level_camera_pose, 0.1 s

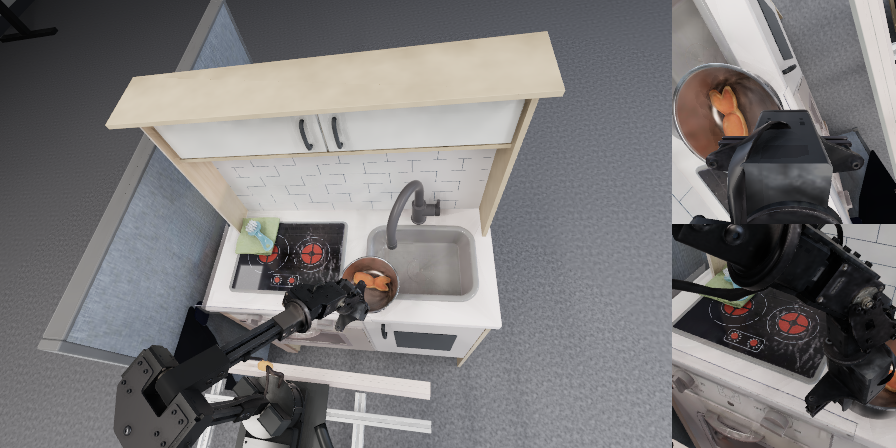R -91 668 196, 7 99 14, -52 16 -84, 5. Camera 746, -17 85 50, 98 19 0
R477667299507599514448516416005

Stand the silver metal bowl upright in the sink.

R484668298508599512438515423000
